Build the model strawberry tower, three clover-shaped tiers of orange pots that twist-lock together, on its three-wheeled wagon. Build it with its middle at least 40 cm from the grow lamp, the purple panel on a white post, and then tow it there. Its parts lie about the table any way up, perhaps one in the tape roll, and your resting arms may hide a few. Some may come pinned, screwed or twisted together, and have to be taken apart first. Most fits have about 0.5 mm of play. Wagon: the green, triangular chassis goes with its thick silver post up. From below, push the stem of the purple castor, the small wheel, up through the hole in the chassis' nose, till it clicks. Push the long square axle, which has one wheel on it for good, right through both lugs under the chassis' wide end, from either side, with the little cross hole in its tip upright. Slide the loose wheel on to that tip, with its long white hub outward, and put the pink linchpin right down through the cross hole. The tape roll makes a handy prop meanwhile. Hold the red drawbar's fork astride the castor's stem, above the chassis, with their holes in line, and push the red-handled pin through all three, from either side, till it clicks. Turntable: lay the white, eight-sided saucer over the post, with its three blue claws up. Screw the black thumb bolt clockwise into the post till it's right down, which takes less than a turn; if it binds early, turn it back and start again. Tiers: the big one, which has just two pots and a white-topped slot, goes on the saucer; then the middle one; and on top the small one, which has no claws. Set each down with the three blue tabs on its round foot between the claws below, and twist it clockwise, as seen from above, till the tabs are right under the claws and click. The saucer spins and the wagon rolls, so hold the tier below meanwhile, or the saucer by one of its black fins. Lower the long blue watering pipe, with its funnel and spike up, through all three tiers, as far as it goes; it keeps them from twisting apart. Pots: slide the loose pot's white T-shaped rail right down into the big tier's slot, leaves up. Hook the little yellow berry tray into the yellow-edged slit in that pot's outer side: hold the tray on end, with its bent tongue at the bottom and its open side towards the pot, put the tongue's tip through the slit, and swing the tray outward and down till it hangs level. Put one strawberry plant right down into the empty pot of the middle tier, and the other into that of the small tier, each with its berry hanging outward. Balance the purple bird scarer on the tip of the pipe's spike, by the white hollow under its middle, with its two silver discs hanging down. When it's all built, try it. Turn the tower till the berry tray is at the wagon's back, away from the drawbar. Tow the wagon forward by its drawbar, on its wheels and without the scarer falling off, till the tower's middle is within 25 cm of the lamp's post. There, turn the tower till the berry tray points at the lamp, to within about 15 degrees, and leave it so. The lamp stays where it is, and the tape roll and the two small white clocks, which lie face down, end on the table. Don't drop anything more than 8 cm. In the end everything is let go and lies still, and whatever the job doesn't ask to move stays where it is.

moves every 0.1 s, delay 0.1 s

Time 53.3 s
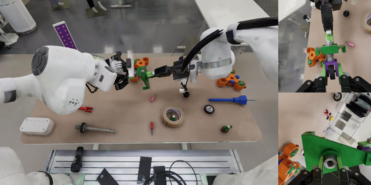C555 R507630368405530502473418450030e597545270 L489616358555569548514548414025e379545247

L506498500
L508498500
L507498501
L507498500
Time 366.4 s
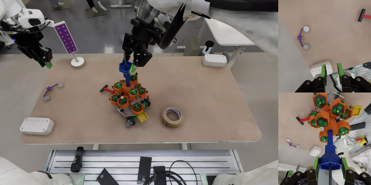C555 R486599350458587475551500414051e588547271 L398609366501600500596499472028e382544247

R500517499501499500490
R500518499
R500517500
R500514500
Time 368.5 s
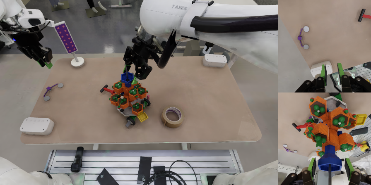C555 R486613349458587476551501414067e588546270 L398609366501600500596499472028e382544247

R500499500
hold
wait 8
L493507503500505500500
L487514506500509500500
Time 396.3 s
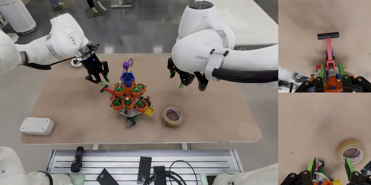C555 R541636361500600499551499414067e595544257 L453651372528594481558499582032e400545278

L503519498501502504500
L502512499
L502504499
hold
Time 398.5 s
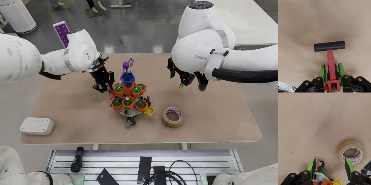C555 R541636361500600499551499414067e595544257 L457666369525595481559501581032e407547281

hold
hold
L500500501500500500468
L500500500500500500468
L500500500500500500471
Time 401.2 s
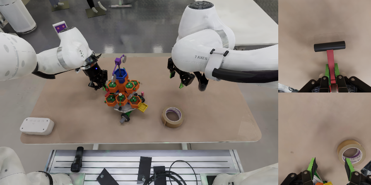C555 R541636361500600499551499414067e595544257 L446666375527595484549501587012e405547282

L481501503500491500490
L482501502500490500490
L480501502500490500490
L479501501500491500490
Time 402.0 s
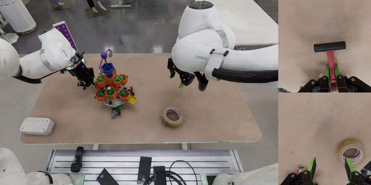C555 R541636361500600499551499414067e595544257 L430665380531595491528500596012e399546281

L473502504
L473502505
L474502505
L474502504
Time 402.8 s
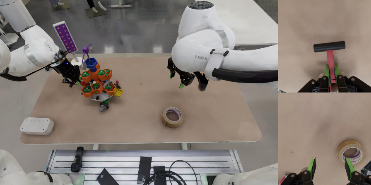C555 R541636361500600499551499414067e595544257 L409665385530595491528501596012e399547285

L475501506
L474501506
L474501507
L475501507
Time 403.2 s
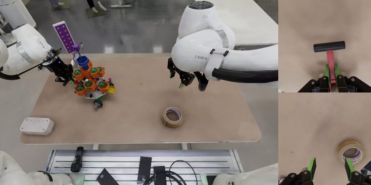C555 R541636361500600499551499414067e595544257 L398666388530595490528501596012e399549289

L475501507
L475501508
L476501508
L477501508e496505511
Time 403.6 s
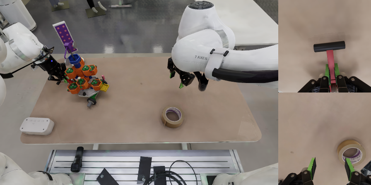C555 R541636361500600499551499414067e595544257 L388666391530595490528501596012e399551293

L479501506e495505509
L479501506
L481500506
L484500506
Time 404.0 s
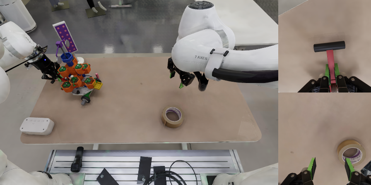C555 R541636361500600499551499414067e595544257 L379666393530595490528501596012e398553297

L485501505
L486501504
L492500503
L494500503
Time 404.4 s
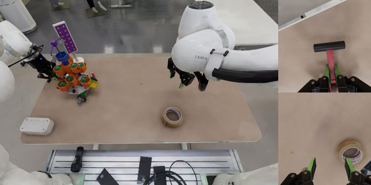C555 R541636361500600499551499414067e595544257 L374666395530595490528501596012e398554300

L494500503
L493500503
L493500502
L494500502
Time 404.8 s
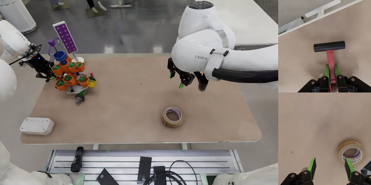C555 R541636361500600499551499414067e595544257 L372666395530595490528501596012e397555301

L495500502
L495500502
L496500502
L497500502
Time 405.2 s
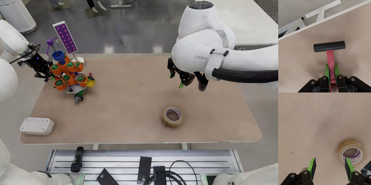C555 R541636361500600499551499414067e595544257 L370666396530595490528501596012e397556302

L498500501
hold
hold
hold
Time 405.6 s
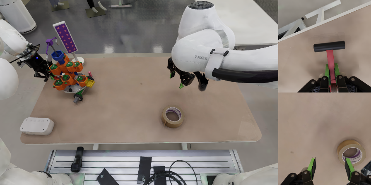C555 R541636361500600499551499414067e595544257 L369666396530595490528501596012e397556303

L501500500500499500520
L501500500500499500520
L501500500500499500519
L500500500500500500511
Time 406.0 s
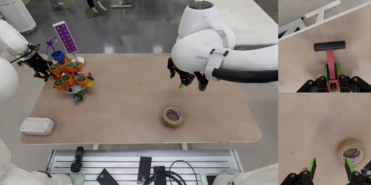C555 R541636361500600499551499414067e595544257 L370666396530595490528501596029e397556302

hold
hold
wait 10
L495486501
L491472503
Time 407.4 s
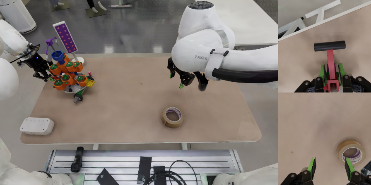C555 R541636361500600499551499414067e595544257 L369665396530595490528501596032e397556303

L492459503498505496500
L496457502495510493500
L504461504492515490534
L511463506491518488534
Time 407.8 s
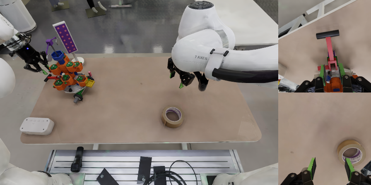C555 R541636361500600499551499414067e595544257 L368648397537591481540503592034e394559306

L518465505491519486531
L518466505491519486522
L519469503492517487514
L520473502492516489505
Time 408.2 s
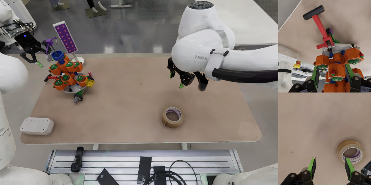C555 R541636361500600499551499414067e595544257 L376635398546579458564503577066e389570318

L521485497494512492500
L520495493495509494500
L515506491498505497500
L510510490
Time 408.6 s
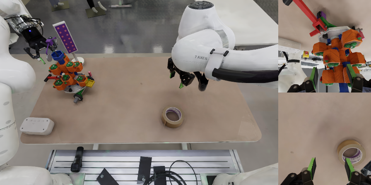C555 R541636361500600499551499414067e595544257 L384632396547570446575501566065e386578324

L504507493
L501502496
hold
hold
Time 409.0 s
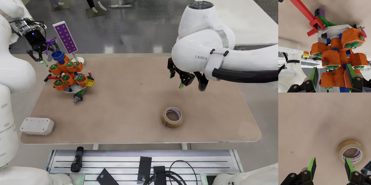C555 R541636361500600499551499414067e595544257 L385633394547571447575501566065e389575323

hold
hold
hold
hold
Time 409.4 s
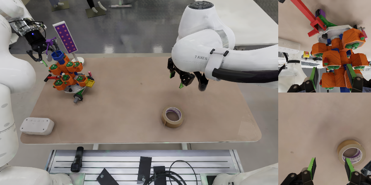C555 R541636361500600499551499414067e595544257 L385634394546571447575501566065e389575322

hold
L504504497500500499500
L508509494
L507508494
L505506494
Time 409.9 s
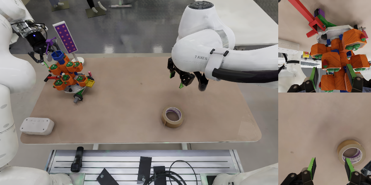C555 R541636361500600499551499414067e595544257 L387636392547570446575501566065e390574321

L504504495
L505507494
L505507495
L502503496
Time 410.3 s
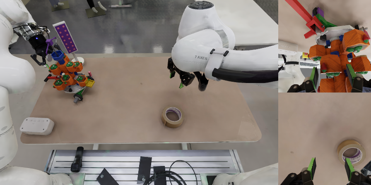C555 R541636361500600499551499414067e595544257 L389638391547570446575501566065e392571320

L501503497
L502504496
L504506495
L503504496
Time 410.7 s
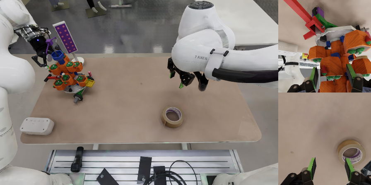C555 R541636361500600499551499414067e595544257 L390640389547570446575501566065e393570319

L501501498
hold
hold
hold
L500500499501500499481
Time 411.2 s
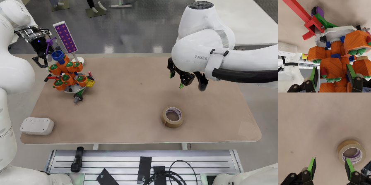C555 R541636361500600499551499414067e595544257 L390640389547570447575501566065e393569318

L500500500501500499481
L500500500500500500484
L501500501500500500493
hold
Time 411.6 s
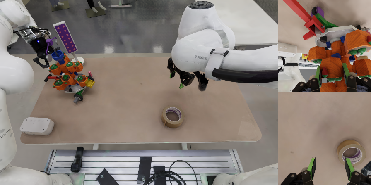C555 R541636361500600499551499414067e595544257 L390640389547571447575500566047e393569318

hold
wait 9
L500500499500498500500
L499500498500497500500
L499500497500494500500
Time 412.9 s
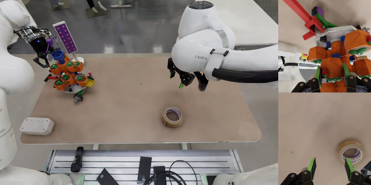C555 R541636361500600499551499414067e595544257 L390640389548570448574500568047e393568317

L500500496500493500500
L500500495500491500500
L501500494500490500500
L501500493501488500500
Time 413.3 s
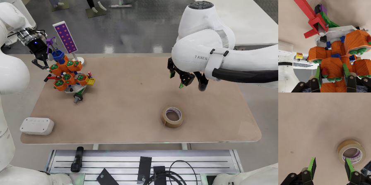C555 R541636361500600499551499414067e595544257 L389640388554570454565500576047e393564313

L501500492501486500500
L502500491500484500500
L503500490500484500500
L503500490500483500500
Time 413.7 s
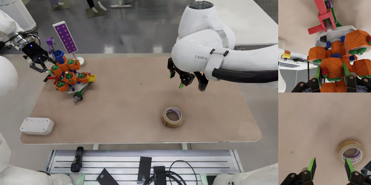C555 R541636361500600499551499414067e595544257 L389640385563570467547500588047e392557304

L504500489500482500500
L504500489501481500500
L505500489501481500500
L506500489501481500500
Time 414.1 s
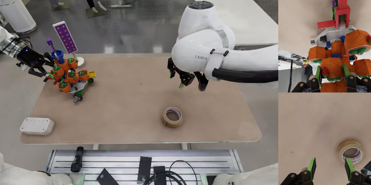C555 R541636361500600499551499414067e595544257 L390640381569571485521500598047e390550291

L507501489500482500500
L507500490500482500500
L508500490500481500500
L508501490501481500500
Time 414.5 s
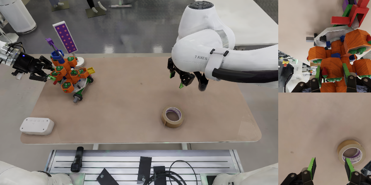C555 R541636361500600499551499414067e595544257 L391640378570571504493501600047e386545273

L509501490501482500500
L510501490500482500500
L510501491500482500500
L511501491500482500500
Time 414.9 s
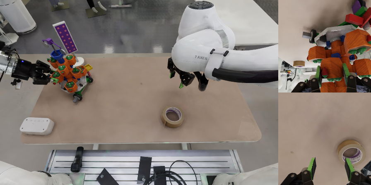C555 R541636361500600499551499414067e595544257 L394640376566571524466500594047e382544255

L511501491500482500500
L511501492500482501500
L511501493501482501500
L511501493501483501500
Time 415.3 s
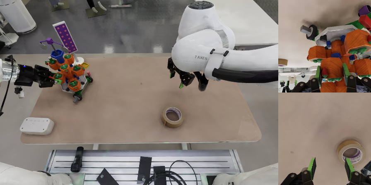C555 R541636361500600499551499414067e595544257 L397640374557571541441500581047e381545241

L511501494500484500500e510505475
L511501495500484500500e511504480
L511501496500485501500
L510501496500486501500
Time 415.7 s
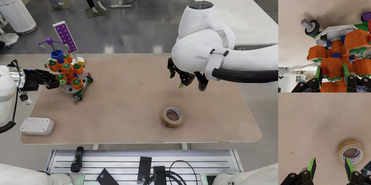C555 R541636361500600499551499414067e595544257 L400640373546571554423500564047e384547233

L510501496500487501500
L509501497500488501500
L509501497500489501500
L508500498500490500500
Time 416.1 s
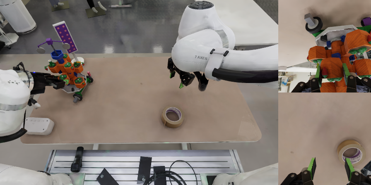C555 R541636361500600499551499414067e595544257 L403640373534571562412500548047e387548230

L507500498500490500500
L507501498500492501500
L507501498500493501500
L504501499500493501500
